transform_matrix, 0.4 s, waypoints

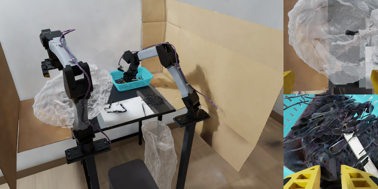R 497 -93 45, 38 19 -90, 59 -81 7, 21. L 281 350 302, 47 -2 -88, 0 -100 2, 92. Camera -773 368 796, 77 -35 -54, -41 -91 0
right matrix: 0.715 0.585 0.383 0.497 0.557 -0.807 0.195 -0.093 0.423 0.074 -0.903 0.045; gripper: 0.021
left matrix: 0.881 0.001 0.474 0.281 0.010 -1.000 -0.016 0.350 0.474 0.019 -0.880 0.302; gripper: 0.092

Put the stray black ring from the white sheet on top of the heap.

right matrix: 0.716 0.617 0.326 0.438 0.594 -0.784 0.180 -0.081 0.367 0.065 -0.928 0.119; gripper: 0.022
left matrix: 0.881 0.001 0.473 0.281 0.010 -1.000 -0.016 0.350 0.473 0.019 -0.881 0.301; gripper: 0.093
